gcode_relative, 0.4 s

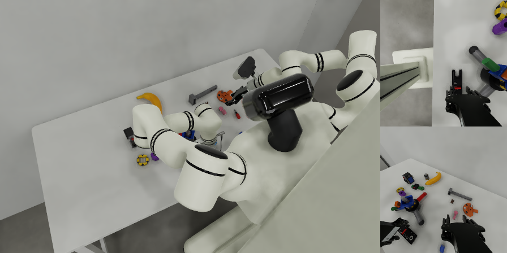R 376 -159 152, 48 26 -84, 48 -88 1, 45. L 231 23 35, 1 -12 -99, 100 0 1, 47. Camera -176 348 1035, 48 -27 -83, -49 -87 0

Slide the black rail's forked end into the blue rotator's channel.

T1 G91 G1 X0.0 Y0.0 Z0.0 A0.0 B0.0 C0.0 S45.9
T2 G91 G1 X0.1 Y-2.0 Z-8.7 A0.0 B0.0 C0.0 S46.8
